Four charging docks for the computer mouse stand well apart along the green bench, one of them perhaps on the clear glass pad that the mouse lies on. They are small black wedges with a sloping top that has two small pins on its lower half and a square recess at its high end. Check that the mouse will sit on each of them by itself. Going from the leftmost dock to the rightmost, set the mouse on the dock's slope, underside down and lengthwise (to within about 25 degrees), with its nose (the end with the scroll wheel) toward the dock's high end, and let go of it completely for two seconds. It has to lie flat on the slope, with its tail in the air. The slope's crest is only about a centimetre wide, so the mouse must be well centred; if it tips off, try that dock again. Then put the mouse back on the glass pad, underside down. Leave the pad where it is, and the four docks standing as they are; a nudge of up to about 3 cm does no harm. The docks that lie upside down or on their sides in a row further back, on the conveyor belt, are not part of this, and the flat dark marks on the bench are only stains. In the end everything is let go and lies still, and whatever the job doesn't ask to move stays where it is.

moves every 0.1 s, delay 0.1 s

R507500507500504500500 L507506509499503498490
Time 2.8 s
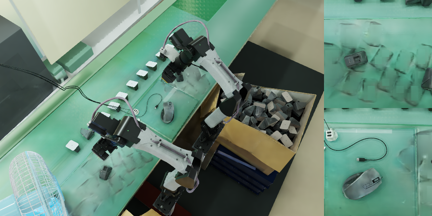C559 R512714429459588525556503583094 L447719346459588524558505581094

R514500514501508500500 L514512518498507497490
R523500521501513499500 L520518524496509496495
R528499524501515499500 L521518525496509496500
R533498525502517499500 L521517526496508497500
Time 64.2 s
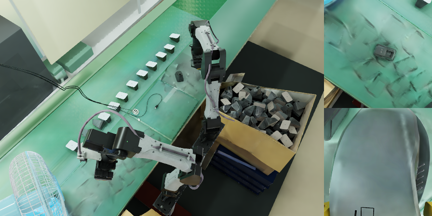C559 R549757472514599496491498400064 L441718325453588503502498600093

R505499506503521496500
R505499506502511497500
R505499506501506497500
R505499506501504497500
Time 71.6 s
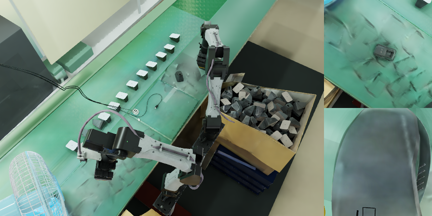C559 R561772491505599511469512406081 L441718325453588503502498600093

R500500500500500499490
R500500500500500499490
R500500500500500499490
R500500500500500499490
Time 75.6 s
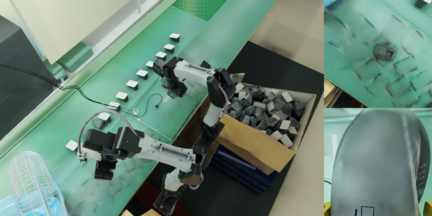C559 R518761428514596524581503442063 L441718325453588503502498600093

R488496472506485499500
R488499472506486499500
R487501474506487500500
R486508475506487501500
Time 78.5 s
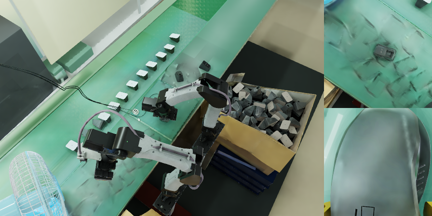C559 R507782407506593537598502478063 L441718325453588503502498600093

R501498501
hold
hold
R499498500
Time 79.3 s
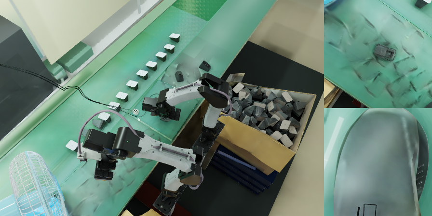C559 R507782408506592538597503478093 L441718325453588503502498600093

hold
R498500500
R498489499
R498478499
R495463500
R492453501500500504500
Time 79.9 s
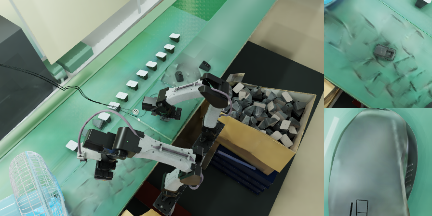C559 R508778408509592537597499478093 L441718325453588503502498600093

R491453501500500505500
R492457500500500504500
R494465500500500503500
R494470500500500503500
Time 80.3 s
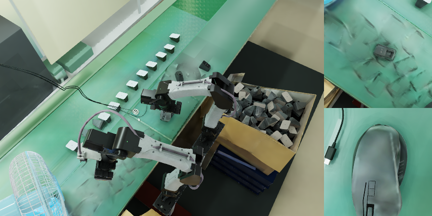C559 R507763408508592538597500478093 L441718325453588503502498600093

R495481500500500503500
R496489499500500503500
R498494499
R498495499
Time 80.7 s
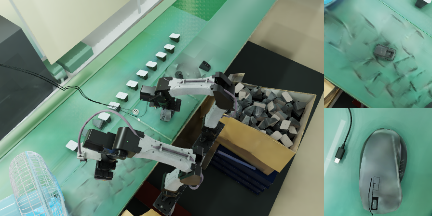C559 R507760408507592538597502478093 L441718325453588503502498600093

R498495499
R498495499
R498495499
R498497499
R499499499
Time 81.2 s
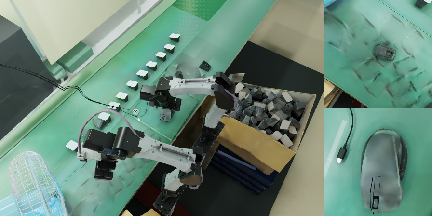C559 R506758408506592538597503478093 L441718325453588503502498600093

hold
hold
hold
hold
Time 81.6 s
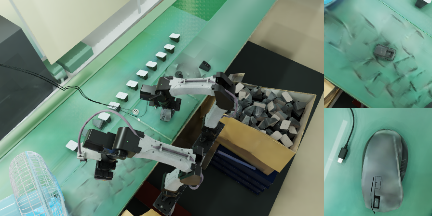C559 R506758408506592538597503477093 L441718325453588503502498600093

hold
hold
hold
hold
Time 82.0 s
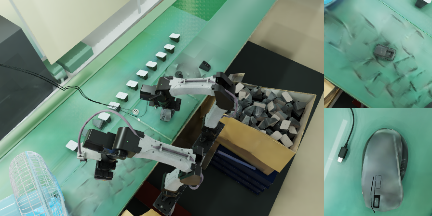C559 R506758408506592538597503477093 L441718325453588503502498600093

hold
hold
hold
hold
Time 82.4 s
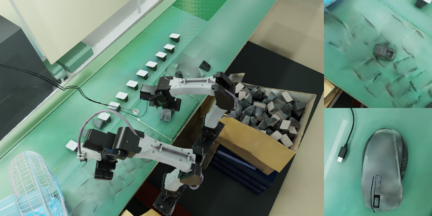C559 R506758408506592538597503477093 L441718325453588503502498600093

done
